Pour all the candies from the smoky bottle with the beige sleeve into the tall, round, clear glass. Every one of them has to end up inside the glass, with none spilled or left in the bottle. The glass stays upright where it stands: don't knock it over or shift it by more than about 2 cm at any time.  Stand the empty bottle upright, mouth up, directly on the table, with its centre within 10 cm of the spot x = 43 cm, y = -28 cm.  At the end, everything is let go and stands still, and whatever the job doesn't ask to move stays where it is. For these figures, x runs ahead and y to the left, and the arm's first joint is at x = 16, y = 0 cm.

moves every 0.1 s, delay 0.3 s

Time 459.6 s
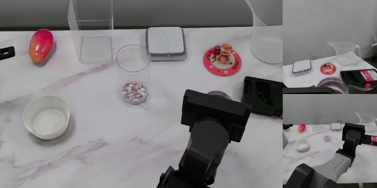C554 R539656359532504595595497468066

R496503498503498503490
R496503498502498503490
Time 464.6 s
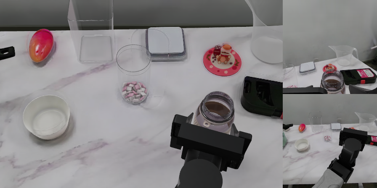C554 R533648342530498595595500470074

R500508499497500502500
R500508499497500502500
R500508499497500502500
R500506499
R500504499
R500502500
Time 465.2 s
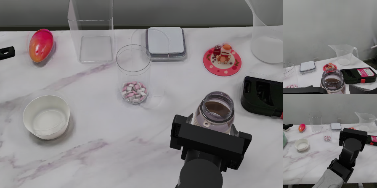C554 R533649342530500595595500470074

hold
hold
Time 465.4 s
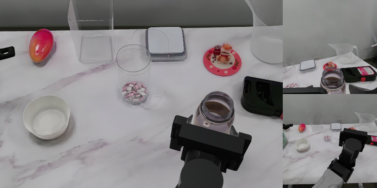C554 R533650342530501595595501470074

hold
hold
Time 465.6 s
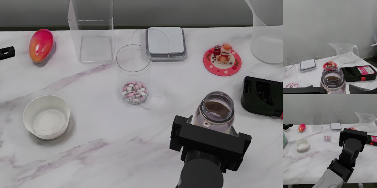C554 R533650342530501595595501470074

hold
hold
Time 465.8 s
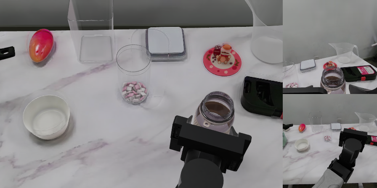C554 R533650342530501595595501470074

hold
hold
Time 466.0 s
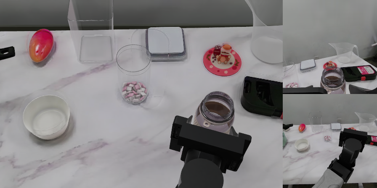C554 R533650342530502595595501470074

hold
hold
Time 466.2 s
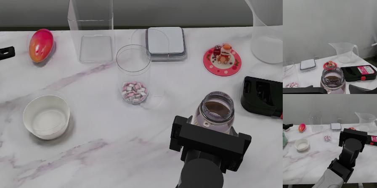C554 R533650342530502595595501470074

hold
hold
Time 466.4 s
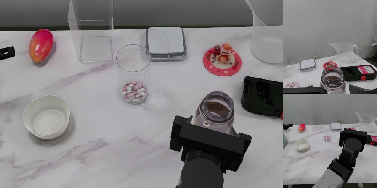C554 R533650342530502595595501470074

hold
hold
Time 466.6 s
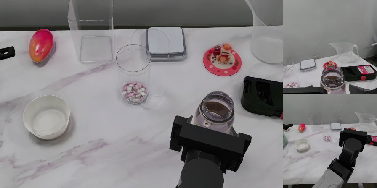C554 R533650342530502595595501470074

done
